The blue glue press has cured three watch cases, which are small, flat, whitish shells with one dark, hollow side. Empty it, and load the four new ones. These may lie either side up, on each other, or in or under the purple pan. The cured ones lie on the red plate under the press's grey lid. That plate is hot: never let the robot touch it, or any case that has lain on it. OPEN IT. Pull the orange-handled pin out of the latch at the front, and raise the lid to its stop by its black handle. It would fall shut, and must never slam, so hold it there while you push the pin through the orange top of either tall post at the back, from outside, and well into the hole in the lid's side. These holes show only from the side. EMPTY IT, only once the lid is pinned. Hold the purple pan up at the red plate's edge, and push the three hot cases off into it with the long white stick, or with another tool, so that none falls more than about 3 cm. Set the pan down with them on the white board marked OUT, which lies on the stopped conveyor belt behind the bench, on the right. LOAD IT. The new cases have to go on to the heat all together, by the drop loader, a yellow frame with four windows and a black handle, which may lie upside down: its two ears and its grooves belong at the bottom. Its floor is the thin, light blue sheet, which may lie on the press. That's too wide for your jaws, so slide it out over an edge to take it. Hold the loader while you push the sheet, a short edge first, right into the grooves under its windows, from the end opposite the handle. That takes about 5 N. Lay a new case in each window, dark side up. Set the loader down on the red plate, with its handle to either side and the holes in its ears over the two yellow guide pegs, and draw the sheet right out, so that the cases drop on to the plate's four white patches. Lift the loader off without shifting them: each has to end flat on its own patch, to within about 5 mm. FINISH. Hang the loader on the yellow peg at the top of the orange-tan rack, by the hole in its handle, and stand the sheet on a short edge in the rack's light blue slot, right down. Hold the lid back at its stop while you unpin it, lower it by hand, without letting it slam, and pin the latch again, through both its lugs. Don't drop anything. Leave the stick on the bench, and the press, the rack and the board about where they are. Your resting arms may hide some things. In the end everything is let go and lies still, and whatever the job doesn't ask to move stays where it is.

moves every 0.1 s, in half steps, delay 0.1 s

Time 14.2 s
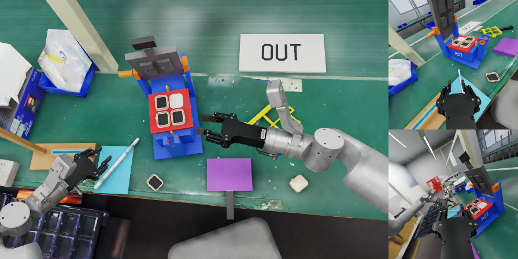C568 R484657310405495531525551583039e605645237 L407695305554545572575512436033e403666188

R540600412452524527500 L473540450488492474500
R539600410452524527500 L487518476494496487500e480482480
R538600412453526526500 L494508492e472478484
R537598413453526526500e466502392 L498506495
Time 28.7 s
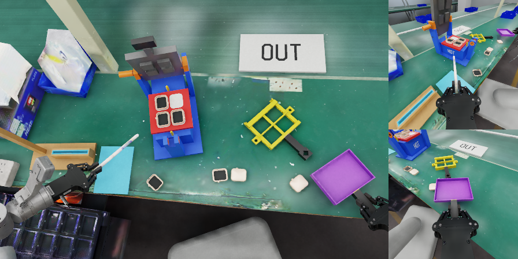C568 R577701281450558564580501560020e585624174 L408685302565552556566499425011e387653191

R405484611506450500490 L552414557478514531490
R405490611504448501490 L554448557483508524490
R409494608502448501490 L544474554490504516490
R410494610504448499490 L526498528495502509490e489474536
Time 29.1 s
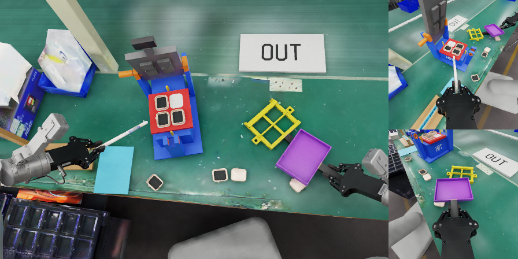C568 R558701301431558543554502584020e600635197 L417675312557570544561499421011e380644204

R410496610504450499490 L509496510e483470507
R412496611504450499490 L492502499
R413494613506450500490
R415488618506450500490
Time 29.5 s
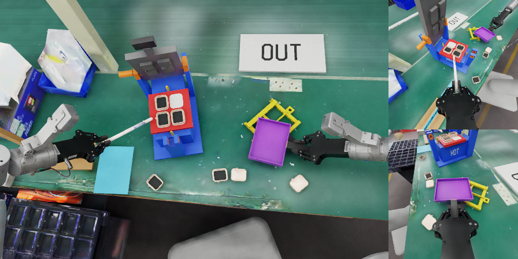C568 R540704318420558516521503598020e606642231 L418674313556570543561500421011e379640207

R413484624508450501490e433530699 Le489482496
R400482632508454501490e400532696 Le487478495
R386478640508456501490e373520701 L494502498
R366460633508468503490e374504674
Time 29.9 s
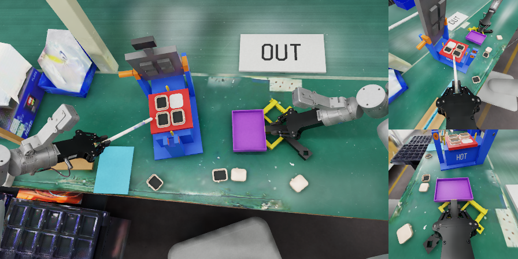C568 R527707333418557495496503600020e596646260 L418674313556571544561501421011e378639207

R352444623508480501490e380488646
R379430578508490503490
R420434527505498504490 Le491480497
R470468502 Le490482499
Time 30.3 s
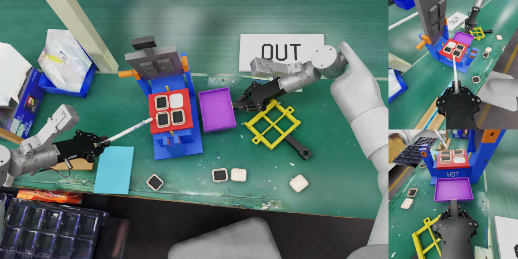C568 R505697348419557490488500599020e582646279 L418674313557570544561500421011e377638207

R492488499e509488505
R503498503e507488505
R504494506
R502492507
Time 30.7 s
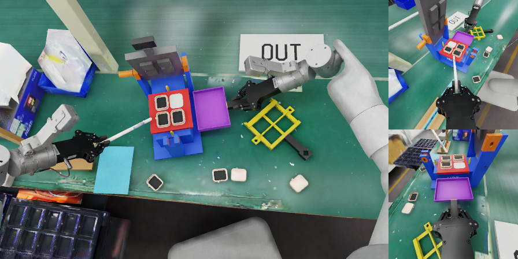C568 R503697347419557489487500599020e582645279 L418674313556570543561500421011e376637207

R502494505
R502496505
R501496503
hold
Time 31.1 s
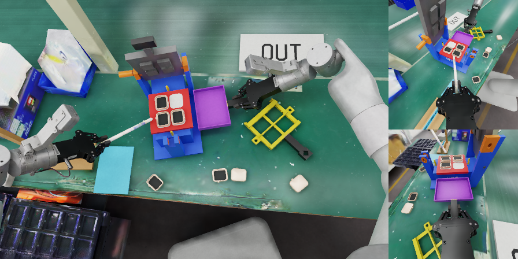C568 R504696347419557490488500599020e583645279 L418674313556570544561500421011e376636207

hold
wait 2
R496500501 L502504501
R492498499 L504506501
R484496497 L508512501
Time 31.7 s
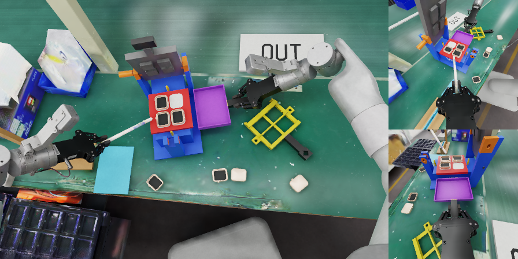C568 R503696348419557490488500599020e583644279 L418674314556570544561501421011e376637207

R479496494e509484505 L513518500
R477498494e508482507 L523514502
R485500499 L533506503
R485498499 L539502503
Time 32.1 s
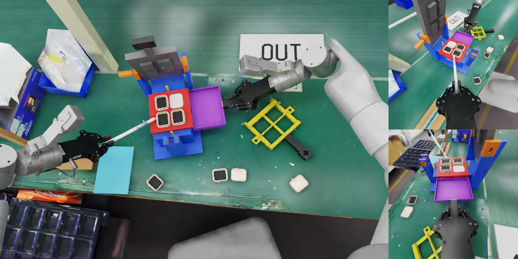C568 R499695347418557490488500599020e583643280 L421676314556570544562501421011e377638207

R486500497 L538502501e502502507
R491500497 L538502501e502502507
R494502498e509484505 L535500502
Re510480508 L531498503
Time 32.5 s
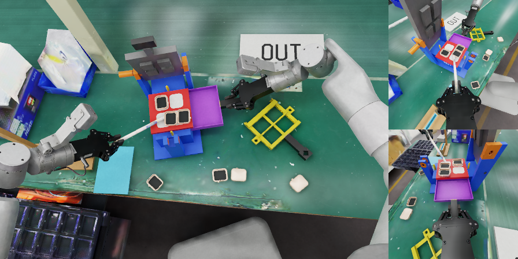C568 R498695347418557490488500599020e583642281 L427677315556571544562500421011e378639209

L525498501
L515498501
L509500499
L504500499
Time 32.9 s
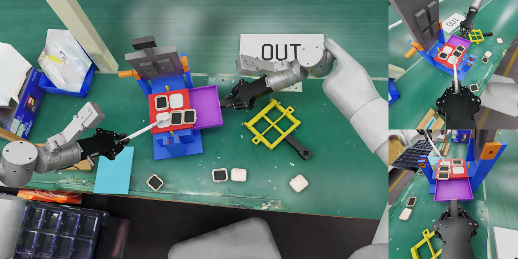C568 R498695347418557491488499599020e584641282 L430677315556570544561500421011e378639210

hold
hold
hold
hold
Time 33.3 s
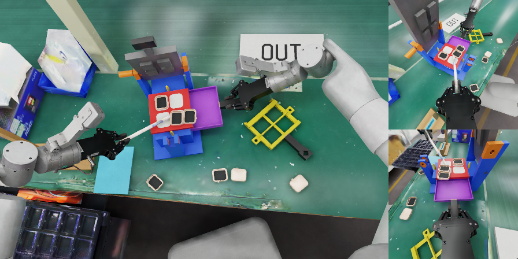C568 R498695347419557490488500599020e584641282 L431677315556570544561500421011e378639210

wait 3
L499500496
L496500492
L512500496
L529498502
L543498505
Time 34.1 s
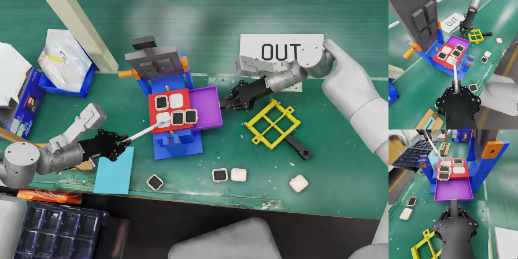C568 R498695347419557490488500599020e584640282 L433677315556571544561500421011e379640210

L543500505
L545502505
L545500505
L549500507
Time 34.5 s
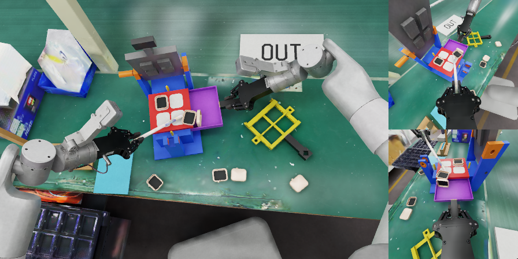C568 R498695347419557490488500599020e584640282 L442677316556571544561500421011e381643213

L550500507
L552500510
L552498510
L542498508
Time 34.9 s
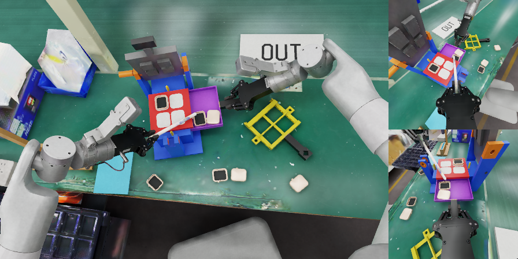C568 R498695347419557490488500599020e584640282 L452677317556571543561500421011e385646217

L530496506
L488498504
L455498501
L415498499
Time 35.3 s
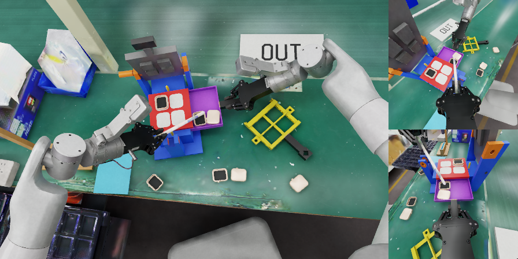C568 R498695347419557490488500599020e584640282 L452677318557570543560500420011e385646218

L394496498
L384496499
L384496499
L388496511
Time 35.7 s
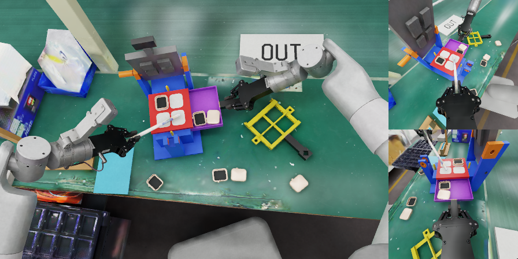C568 R498695347419557490488500599020e584640282 L432676317557570543560500420011e380640213

L389496524
L423500543
L455502556
L495500545
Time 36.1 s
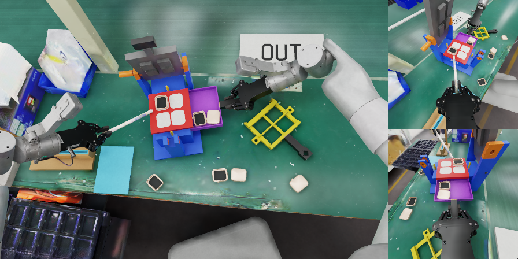C568 R498695347419557490488500599020e584640282 L416677324556571543561500421011e378637216

L508498531
L520500516
L522500510
L530500504e498494506
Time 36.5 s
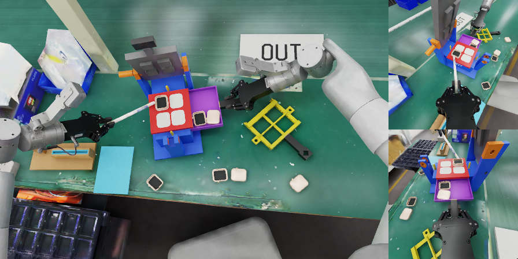C568 R498695347419557490488500599020e584640282 L419676328556570544561500421011e380637221

L535500504e498494506
L531500503
L532498505
L528500504
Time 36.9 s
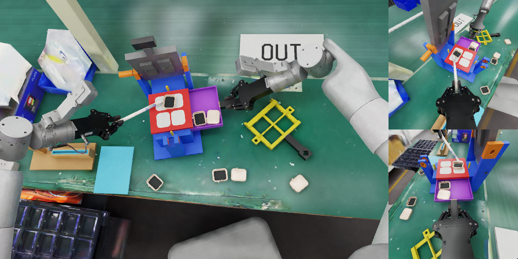C568 R498695347419557490488500599020e584640282 L426676329556571544561501421011e381637222

L521500501
L510500501
L504500499
hold
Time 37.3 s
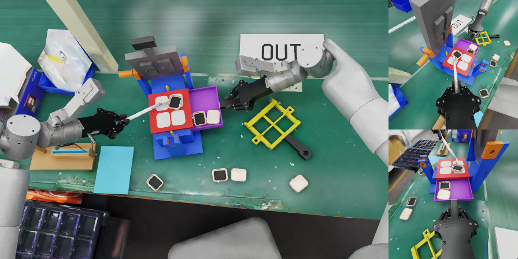C568 R498695347419557490488500599020e584640282 L429676329556570543561500421011e381637223

hold
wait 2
L497502497
L496502494
L501500492
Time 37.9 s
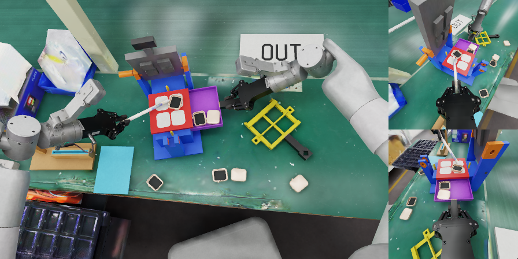C568 R498695347419557490488500599020e584640282 L429677328556571543561500421011e381638222

L505498491
L520498497
L533498501
L543498505
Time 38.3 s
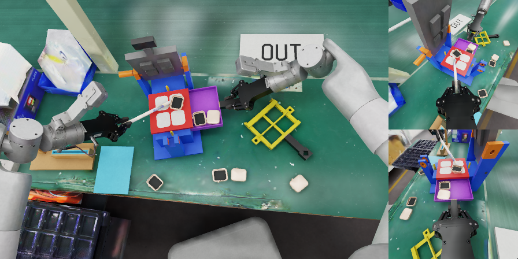C568 R498695347419557490488500599020e584640282 L432677328556571544561500421011e382638222

L543498505
L545498505
L545500503
L548500502
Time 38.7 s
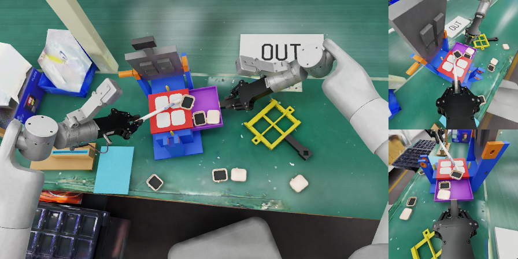C568 R498695347419557490488500599020e584640282 L441677329556570544561500421011e384641224

L550500503
L554500504
L554502504
L542500502
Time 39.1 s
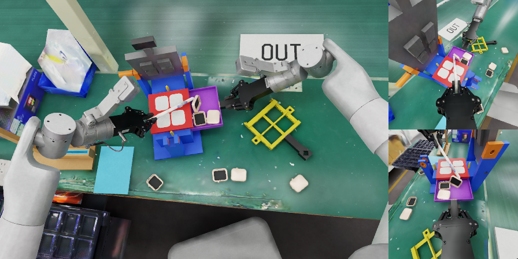C568 R498695347419557490488500599020e584640282 L450677330556570544562500421011e387643227

L530500500
L515500501
L506500500
hold
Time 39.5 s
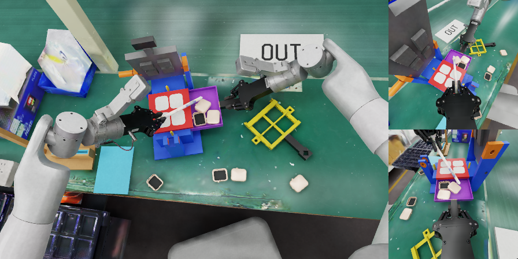C568 R498695347419557490488500599020e584640282 L454677330556570544561500421011e389644229

hold
hold
hold
L482492498
